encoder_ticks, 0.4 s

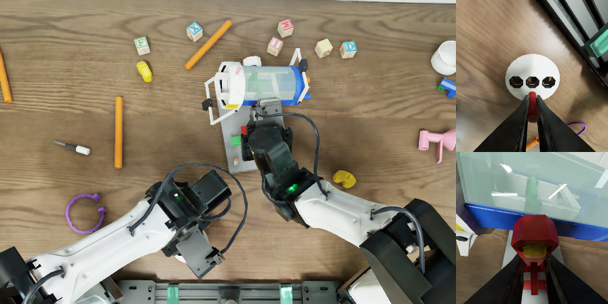R joints 37 93 34 26 25 15, 367 -59 100, 86 13 -49, 16 -99 2, 27. L joints -50 80 41 -53 1 91, 127 98 49, -3 1 -100, -64 77 2, 13. Camera 40 33 856, 32 -3 -95, 0 -100 4
2471,3111,2440,2349,2328,2215,27,1483,2958,2520,1448,2063,3081,13

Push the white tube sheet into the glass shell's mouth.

2471,3111,2440,2349,2329,2215,0,1482,2938,2569,1397,2062,3080,0
